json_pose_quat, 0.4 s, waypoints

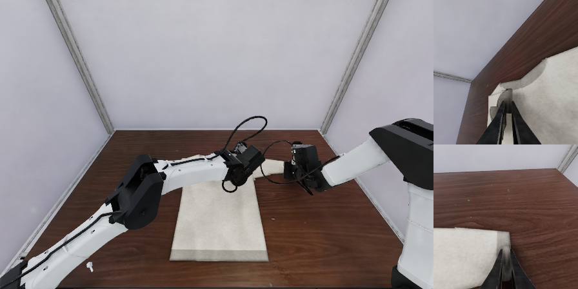R 454 -303 16, 80 -8 -59, -9 -100 1, 11. L 448 -4 66, 85 30 -42, -12 -67 -73, 12. Camera -79 6 575, 77 0 -63, 0 -100 0
{"right": {"position": [0.454, -0.303, 0.016], "rotation": [0.026, 0.892, -0.036, 0.451], "gripper": 0.011}, "left": {"position": [0.448, -0.004, 0.066], "rotation": [0.322, -0.806, 0.248, -0.431], "gripper": 0.012}}

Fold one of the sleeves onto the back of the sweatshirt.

{"right": {"position": [0.452, -0.303, 0.013], "rotation": [0.024, 0.896, -0.031, 0.441], "gripper": 0.000}, "left": {"position": [0.451, -0.020, 0.070], "rotation": [0.302, -0.802, 0.228, -0.463], "gripper": 0.046}}
